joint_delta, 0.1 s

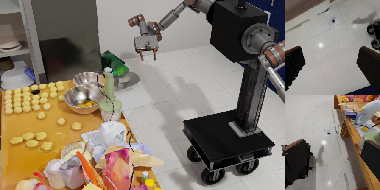R joints -55 65 83 -102 75 95 -38, 590 -136 321, 9 77 -64, 99 -11 1, 72. L joints -55 -44 7 -107 -70 124 41, 300 829 265, 17 -7 -98, -41 -91 -1, 72. Torso joints 542. Base. Head 0 37. Camera 1211 1566 1282, -27 -78 -56, -95 32 0

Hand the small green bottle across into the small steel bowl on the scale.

B509495499
